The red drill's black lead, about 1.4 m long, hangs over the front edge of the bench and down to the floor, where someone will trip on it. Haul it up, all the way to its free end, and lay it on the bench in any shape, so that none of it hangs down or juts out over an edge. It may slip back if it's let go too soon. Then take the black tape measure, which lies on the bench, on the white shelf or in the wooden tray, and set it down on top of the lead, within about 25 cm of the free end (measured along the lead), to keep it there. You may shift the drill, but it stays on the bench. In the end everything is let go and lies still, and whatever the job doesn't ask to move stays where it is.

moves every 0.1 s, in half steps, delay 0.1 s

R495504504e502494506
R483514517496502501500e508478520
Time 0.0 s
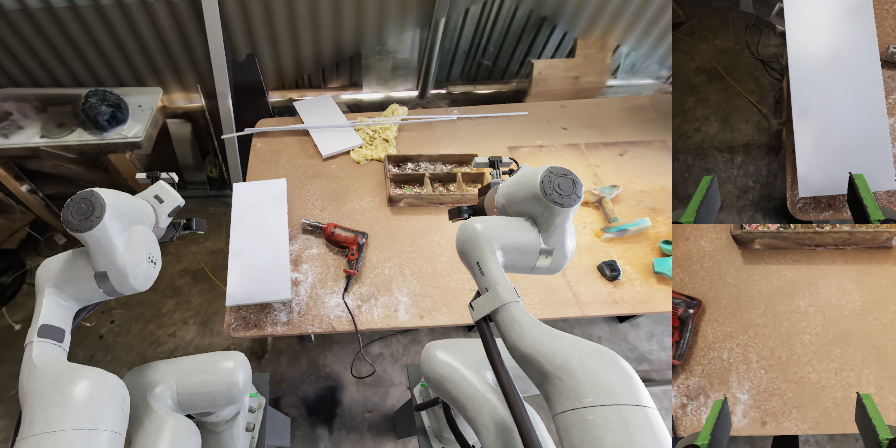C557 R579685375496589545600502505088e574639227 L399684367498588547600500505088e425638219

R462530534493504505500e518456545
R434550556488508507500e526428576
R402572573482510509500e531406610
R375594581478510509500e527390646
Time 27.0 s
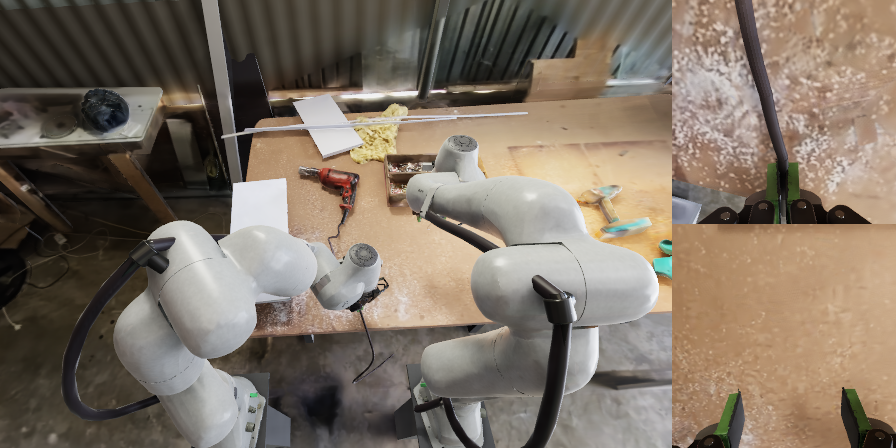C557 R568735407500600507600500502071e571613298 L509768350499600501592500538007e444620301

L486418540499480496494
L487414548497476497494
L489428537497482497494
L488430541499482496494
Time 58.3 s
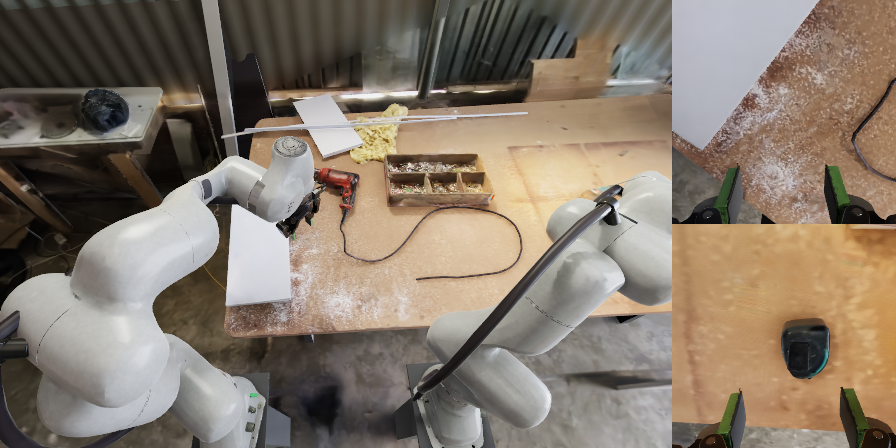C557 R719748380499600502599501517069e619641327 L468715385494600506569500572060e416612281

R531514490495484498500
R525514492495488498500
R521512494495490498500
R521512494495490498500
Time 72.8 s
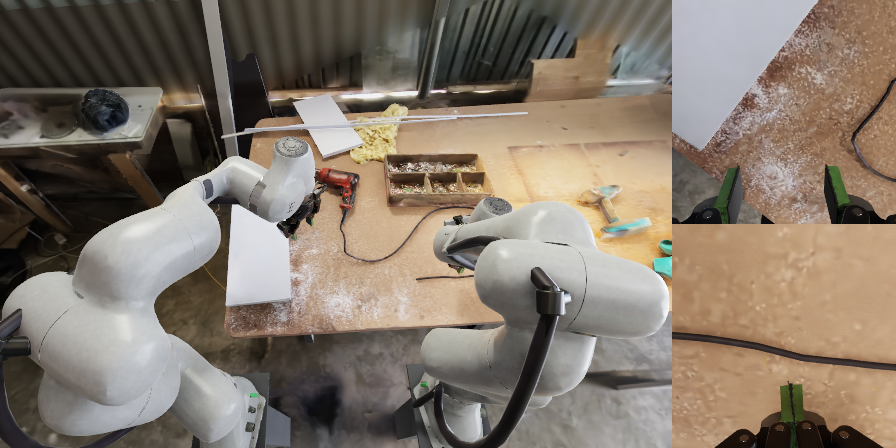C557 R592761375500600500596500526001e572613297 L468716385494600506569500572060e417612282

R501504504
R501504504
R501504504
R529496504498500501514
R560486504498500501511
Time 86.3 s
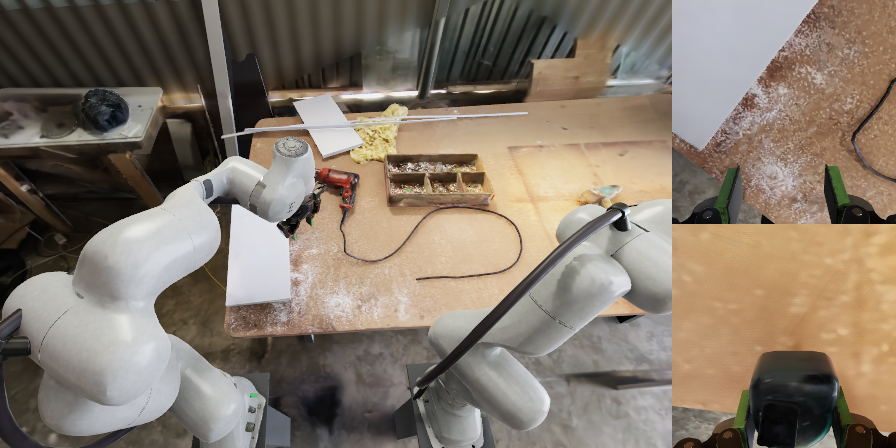C557 R718760364499600503597500524054e621641324 L468716385494600506569500572060e417612282

R398480482491504499490
R404484480490504497490
R407482481491506495490
R399480484491506495490
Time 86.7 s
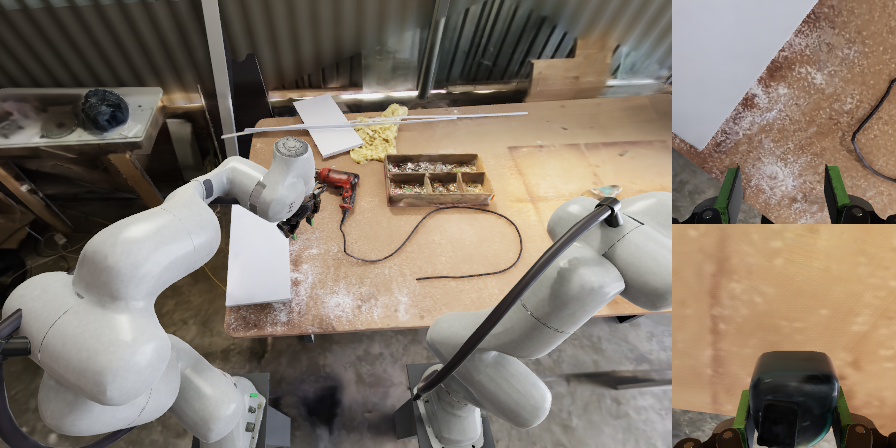C557 R705761365498600502597501523054e613633322 L468716385494600506569500572060e417612282

R416478484494504496490
R411476486494504496490
R409474486494504496490
R401476488494506496490
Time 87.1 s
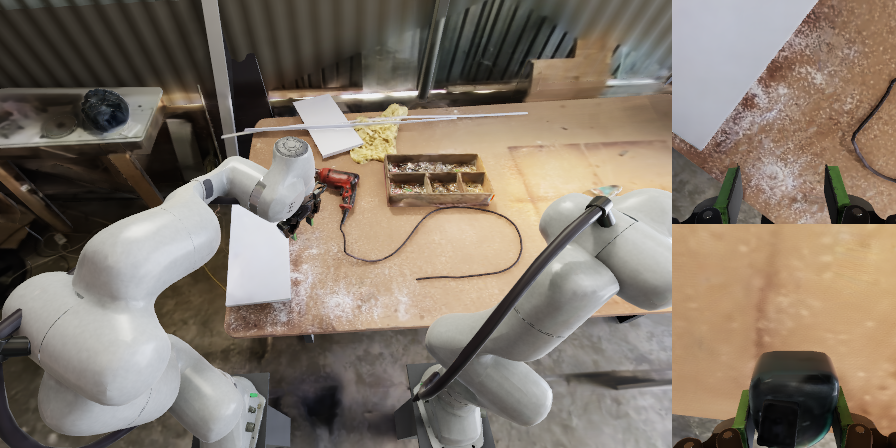C557 R693761366498600502598502522054e607628320 L468716385494600506569500572060e417612282

R418476487494504496490
R413476487496504495490
R409476486496504495490
R399478488496504495490
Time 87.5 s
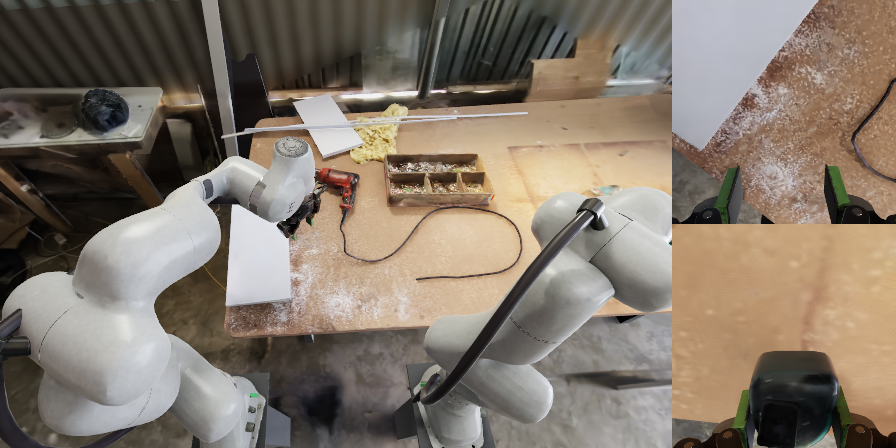C557 R681760368498600501598502521054e601624318 L468716385494600506569500572060e417612282

R416478488496504495490
R415476491496504495490
R411476492498504494490
R403476493498504494490
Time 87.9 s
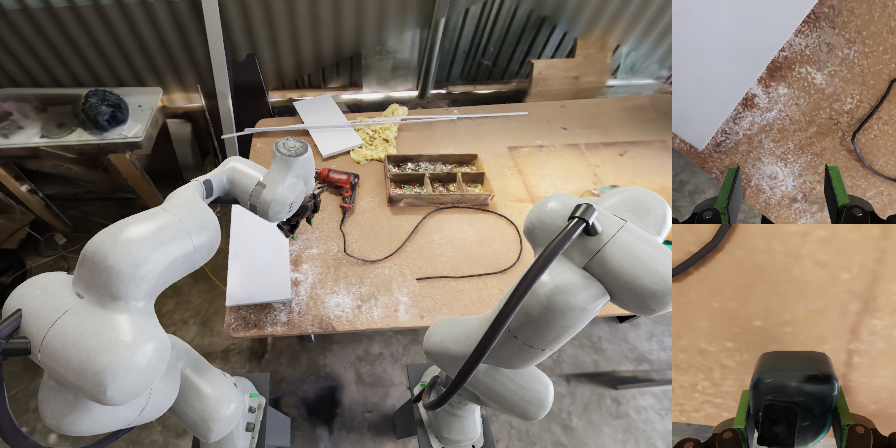C557 R668760369498600500598502519054e595621314 L468716385494600506569500572060e417612282

R417478492498502494490
R414478493498502494490
R410478495498504494490
R400478498498504494490
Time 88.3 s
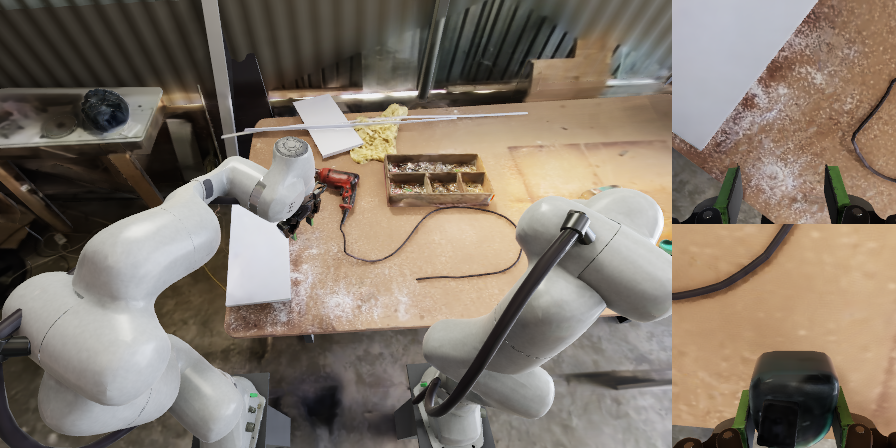C557 R658760369498600499598502519054e591618311 L468716385494600506569500572060e417612282

R417478496
R413478498
R411478497
R402478498502504495490
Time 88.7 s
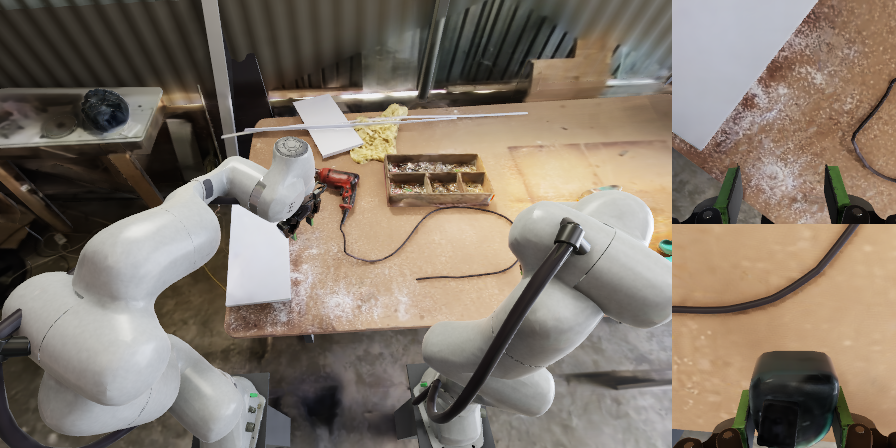C557 R644760371498600499598502518054e586616307 L468716385494600506569500572060e417612282

R419478497502502495490
R417478496
R412478496500502496490
R402478498500504494490
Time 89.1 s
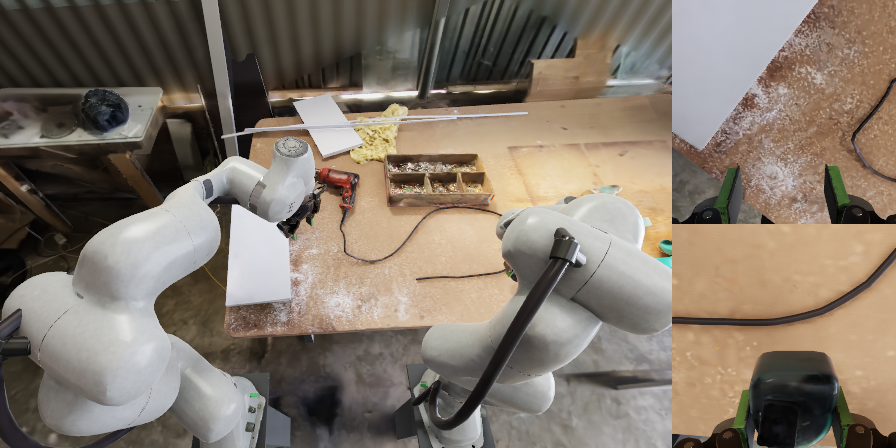C557 R632759372497600499598503517054e583615304 L468716385494600506569500572060e417612282

R421480497500504494490
R419480497502502493490
R417482496502502495490
R407484498502502495490
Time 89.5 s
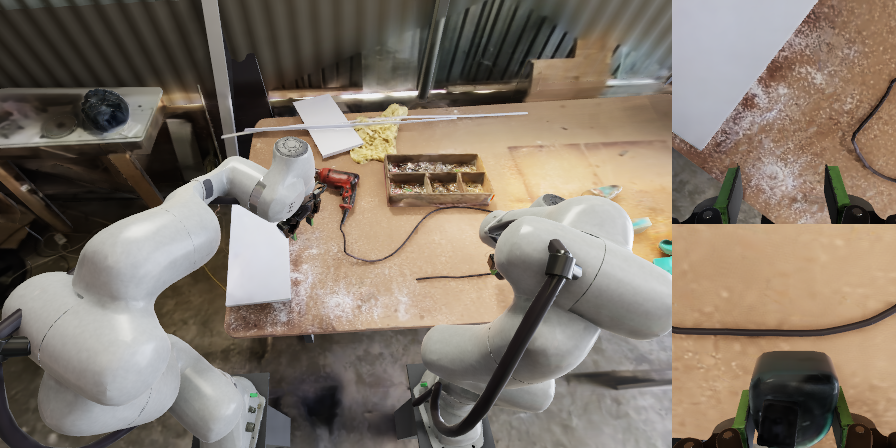C557 R622759374498600499599503516054e580614301 L468716385494600506569500572060e417612282

R423484496502502495490
R419488497502502495490
R421492497502502495490
R419494497502502495490
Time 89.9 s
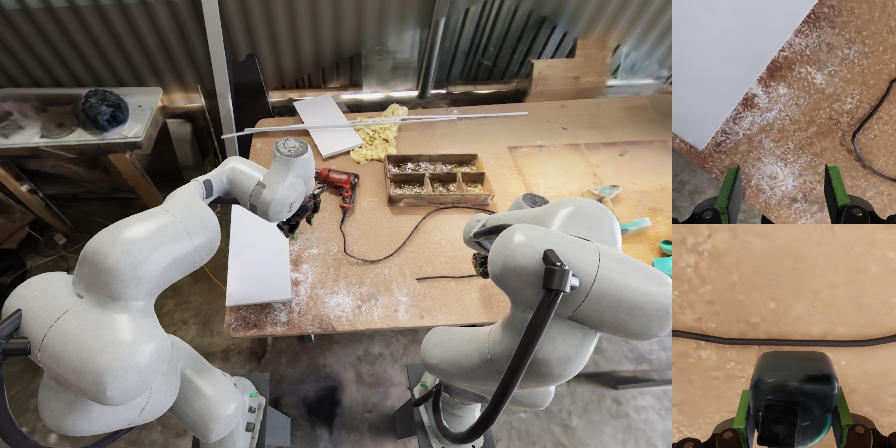C557 R610760375498600498599503516054e577613300 L468716385494600506569500572060e417612282

R424496498502502495490
R447492495502504495490
R457490495502504495490
R464490495503504497490
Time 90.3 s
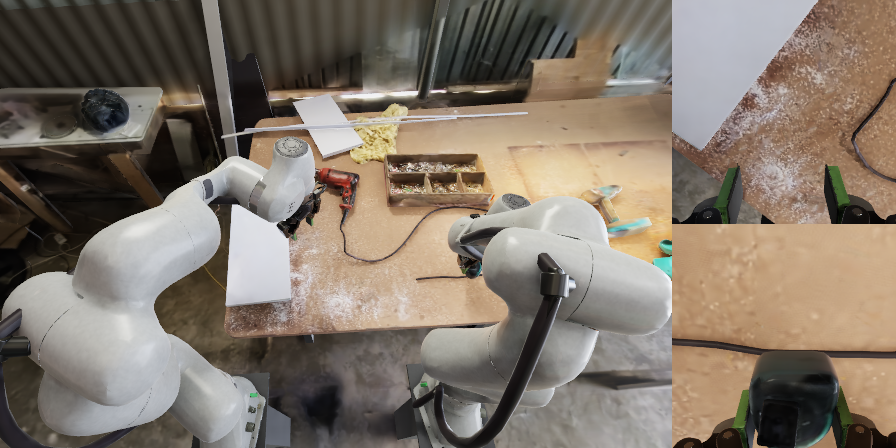C557 R601762376498600498599502516054e575613300 L468716385494600506569500572060e417612282

R464490495505502496490
R464492495505502496490
R465492494
R467492494
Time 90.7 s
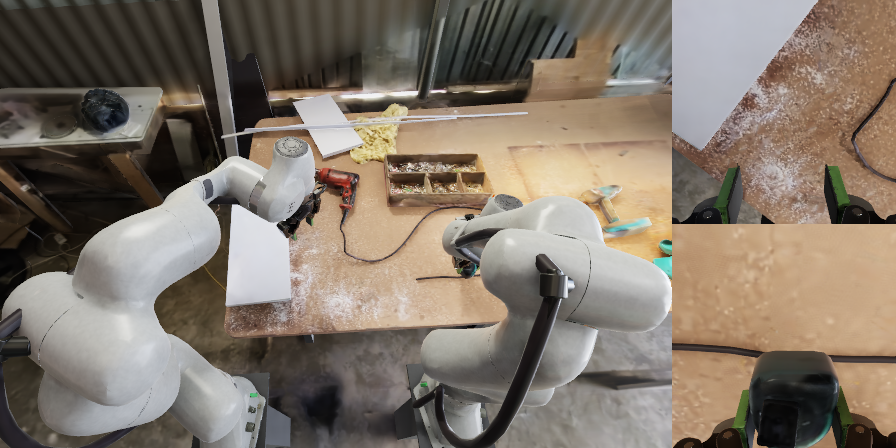C557 R598762376499600498599502516054e575613300 L468716385494600506569500572060e417612282

R468490495
R470492495
R473492496
R476490494
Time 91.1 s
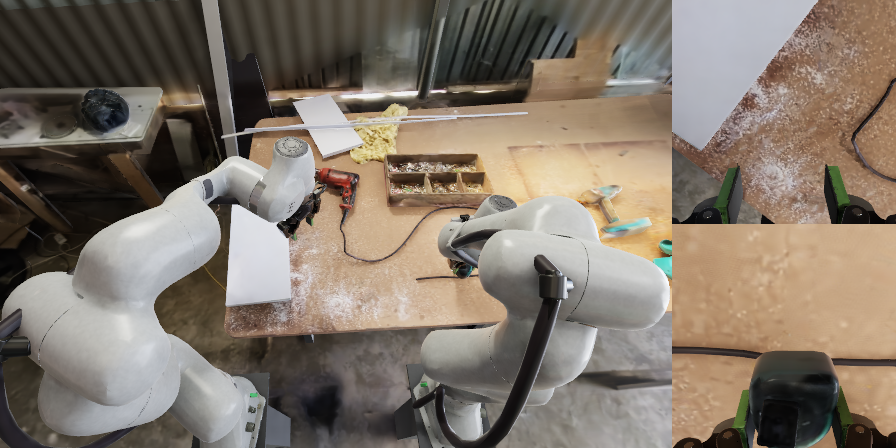C557 R595763376499600499599501516054e574613300 L468716385494600506569500572060e417612282

R483490494
R487488494
R487488494
R487488494
R487488494
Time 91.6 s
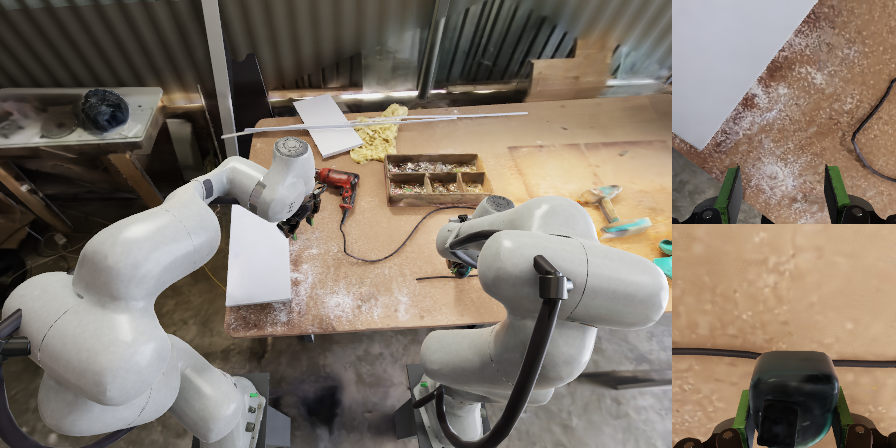C557 R594763376499600499599501516054e574613300 L468716385494600506569500572060e417612282

R489488494
R493488494
R498490494
R503494497
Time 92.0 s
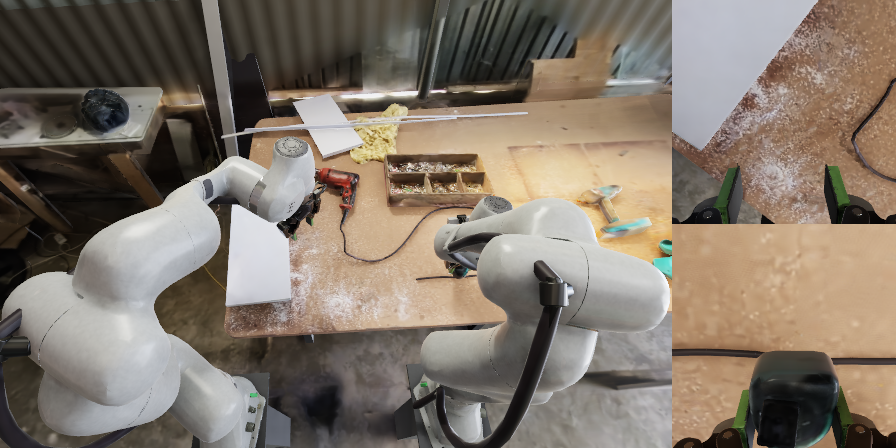C557 R592762376499600500599501514054e573613298 L468716385494600506569500572060e417612282

R504498499
R504502499
R504504500
R504504500
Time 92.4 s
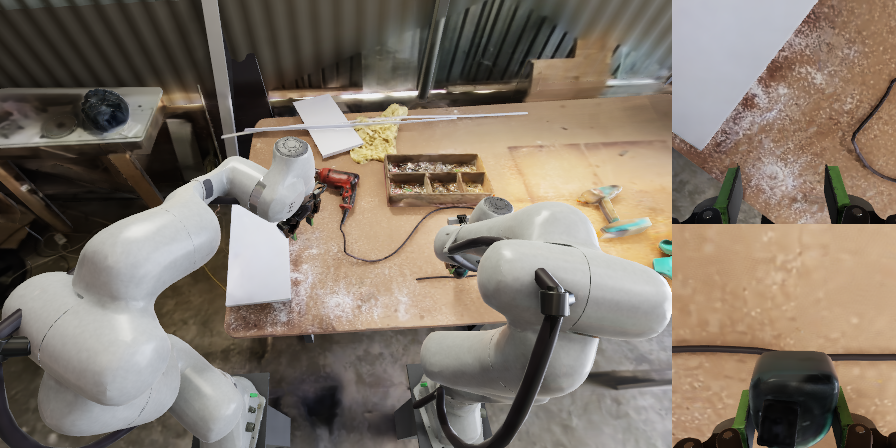C557 R592761375500600500599500515054e573613297 L468716385494600506569500572060e417612282

R503504501
R503504501
R503504501
R503504501
R503504501
R503504501
R504522505
R503540507
R504550511
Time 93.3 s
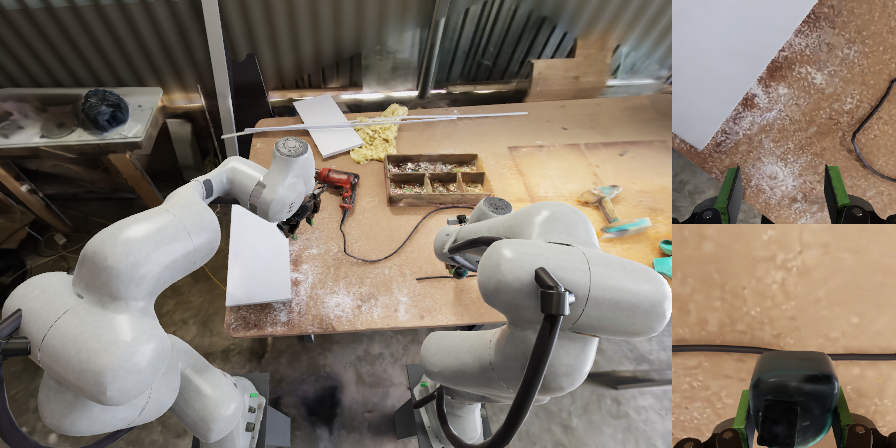C557 R592763375500600500599500515054e574613300 L468716385494600506569500572060e417612282

R503556512
R503548512
R503540514
R504530516
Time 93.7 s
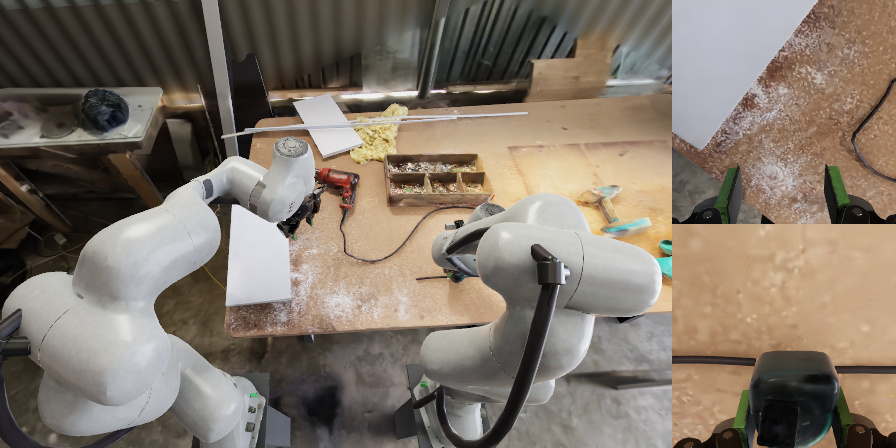C557 R592770375500600499599500515054e575614306 L468716385494600506569500572060e417612282

R504526516
R503518514
R503512514
R503506512500500500525
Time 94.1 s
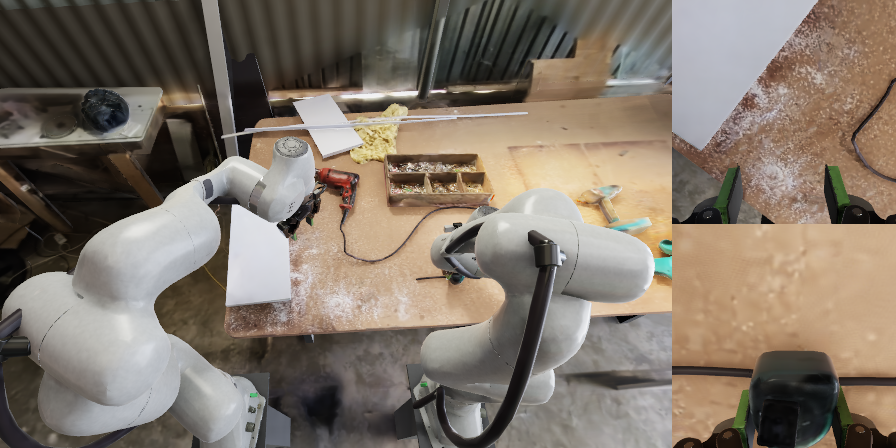C557 R592773375500600499599500515054e576615310 L468716385494600506569500572060e417612282

R503502512500500500525
R503500512500500500525
R502502510500500500518
R500504506500500500507
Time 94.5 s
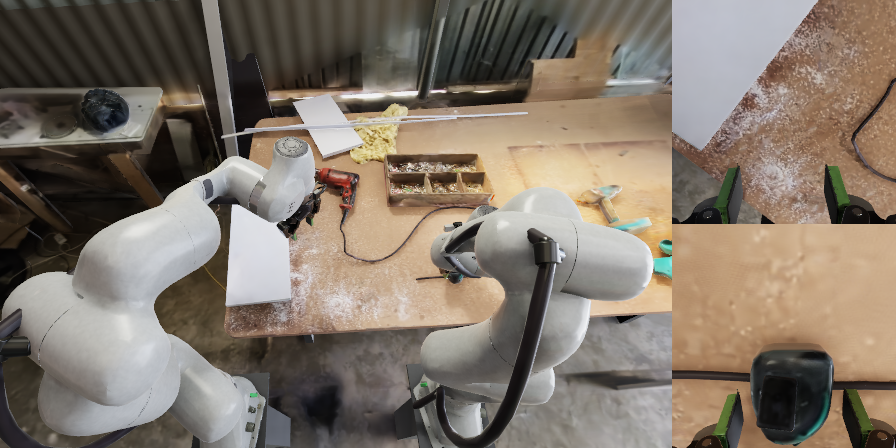C557 R593772377500600500599500515079e576616311 L468716385494600506569500572060e417612282

R501506502
R500506500
R500504500
hold
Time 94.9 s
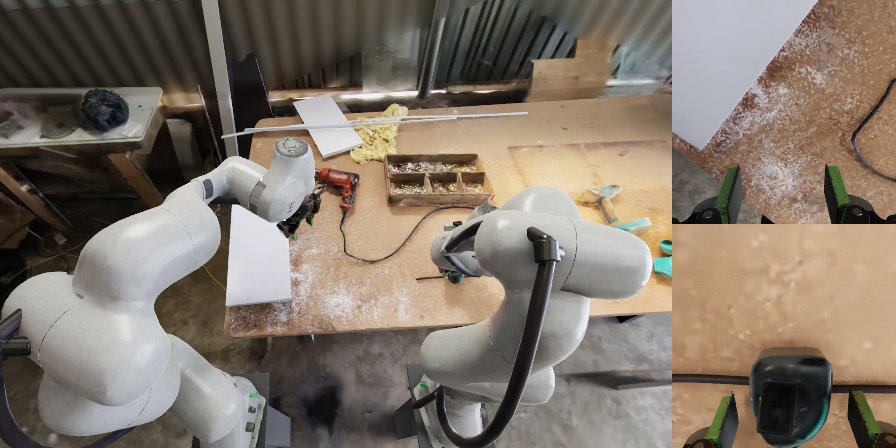C557 R593773377500600499599500515079e576616311 L468716385494600506569500572060e417612282

hold
hold
hold
R498470501
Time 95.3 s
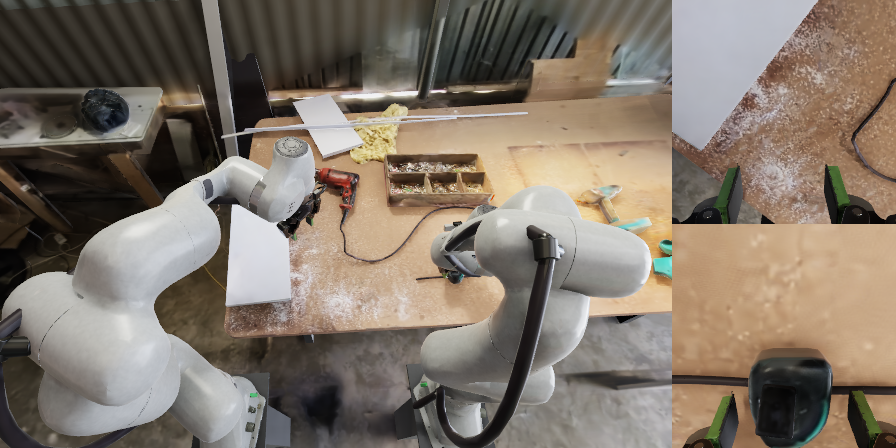C557 R593773377500600499599500515079e576616311 L468716385494600506569500572060e417612282

R498440501
R500398504
R501364508
R506344521
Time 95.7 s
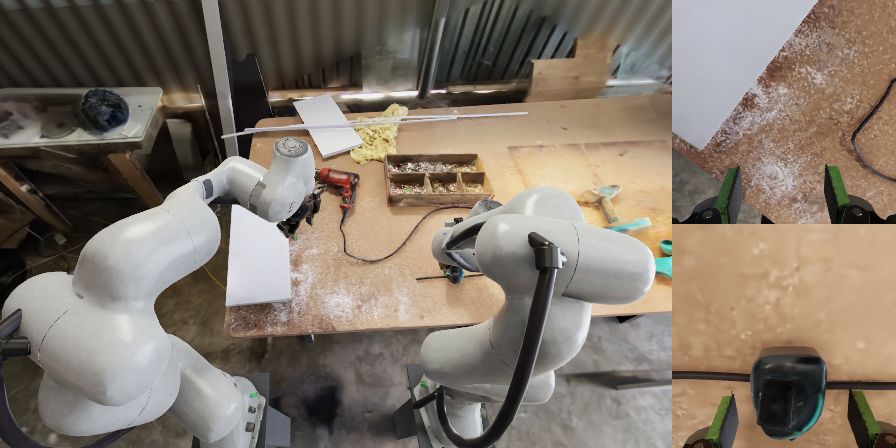C557 R593766379500600498599500515079e575614305 L468716385494600506569500572060e417612282

R508342531
R509360535
R509382535
R505428519
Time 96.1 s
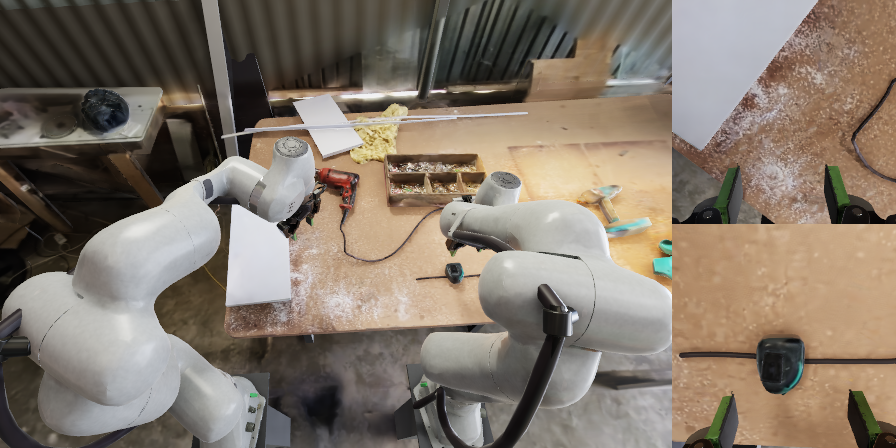C557 R595744386500600500599500515079e572612291 L468716385494600506569500572060e417612282

R503462507
R499486496
R499494492
R498494490
